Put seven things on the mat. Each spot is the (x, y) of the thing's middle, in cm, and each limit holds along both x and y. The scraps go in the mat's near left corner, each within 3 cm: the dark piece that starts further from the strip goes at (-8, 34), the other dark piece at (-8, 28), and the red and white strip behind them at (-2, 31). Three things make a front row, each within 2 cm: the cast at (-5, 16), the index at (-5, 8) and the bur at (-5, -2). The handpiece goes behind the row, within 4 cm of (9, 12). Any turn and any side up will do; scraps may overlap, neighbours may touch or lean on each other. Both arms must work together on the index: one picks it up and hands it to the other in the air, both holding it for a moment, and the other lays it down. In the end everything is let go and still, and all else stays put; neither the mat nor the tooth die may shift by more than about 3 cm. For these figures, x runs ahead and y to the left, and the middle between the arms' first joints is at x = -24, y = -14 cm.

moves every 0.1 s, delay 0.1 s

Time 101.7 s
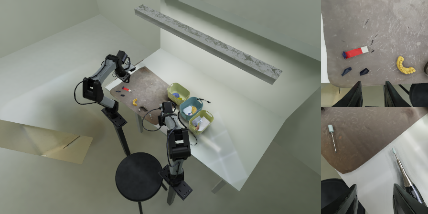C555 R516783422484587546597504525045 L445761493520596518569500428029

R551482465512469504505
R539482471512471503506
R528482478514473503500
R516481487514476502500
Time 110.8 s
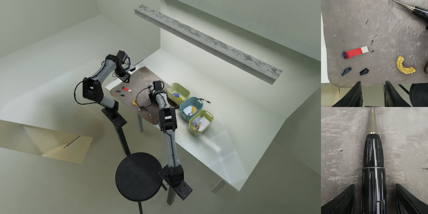C555 R494797484474582552591502542049 L445761493520596518569500428029

R511434477505499501500
R519424459505500501514
R524415451506499502514
R524424453506499502524
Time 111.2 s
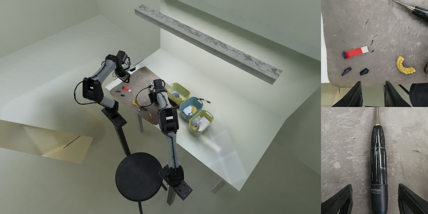C555 R496785474474583550591503542059 L445761493520596518569500428029

R524439457505499501518
R519461463502498501526
R514474467501497500519
R509483478501497500509
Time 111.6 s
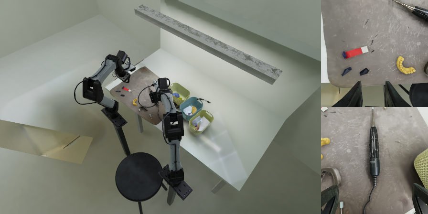C555 R502767462474580554591502541097 L445761493520596518569500428029

R506485485
R504487489
R504488490
R504486491
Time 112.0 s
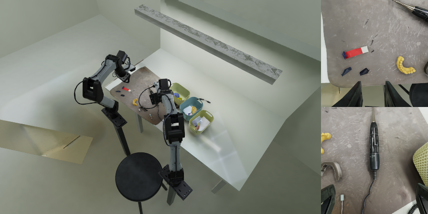C555 R503767460475581553591502541097 L445761493520596518569500428029

R504485491
R503486494
R501491496
R500499497
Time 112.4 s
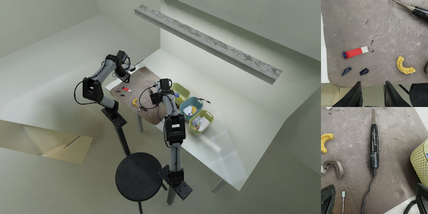C555 R503763459473579555591501542097 L445761493520596518569500428029

R500504498
R500503499
hold
hold
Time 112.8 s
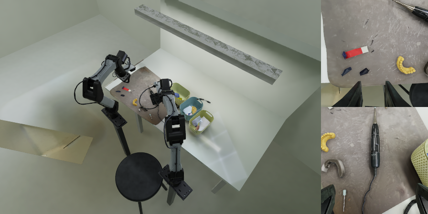C555 R503763458473580554590501543097 L445761493520596518569500428029

hold
hold
hold
hold
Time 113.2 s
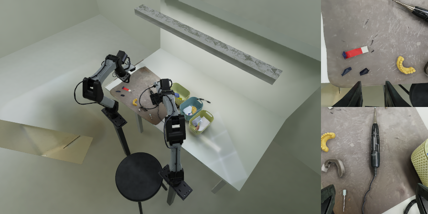C555 R503763458473580554590501543097 L445761493520596518569500428029

hold
hold
hold
hold
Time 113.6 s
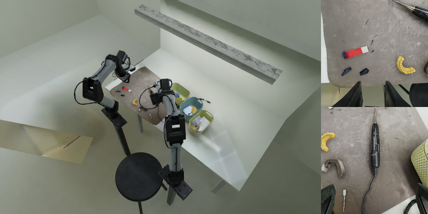C555 R503763458473580554590501543097 L445761493520596518569500428029

hold
hold
hold
hold
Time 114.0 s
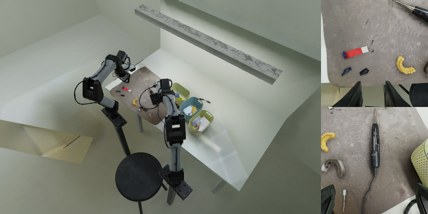C555 R503763458473580554590501543097 L445761493520596518569500428029

done
